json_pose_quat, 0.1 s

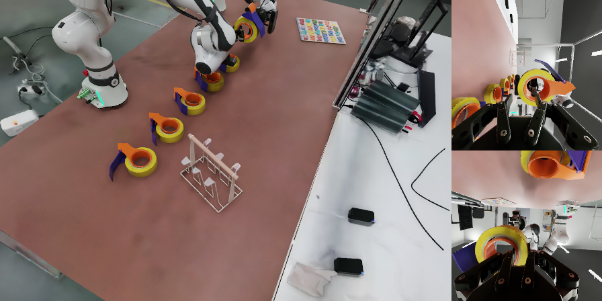R 401 -20 249, -3 100 0, -100 -3 -8, 28. L 436 50 216, 4 -100 1, 0 1 100, 61. Camera 851 -1134 873, -22 55 -80, 89 45 6
{"right": {"position": [0.401, -0.020, 0.249], "rotation": [0.512, -0.528, 0.470, 0.489], "gripper": 0.028}, "left": {"position": [0.436, 0.050, 0.216], "rotation": [0.710, 0.704, 0.012, 0.013], "gripper": 0.061}}

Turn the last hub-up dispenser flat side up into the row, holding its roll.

{"right": {"position": [0.398, -0.023, 0.252], "rotation": [0.513, -0.530, 0.468, 0.487], "gripper": 0.000}, "left": {"position": [0.445, 0.015, 0.208], "rotation": [0.716, 0.698, 0.008, 0.014]}}
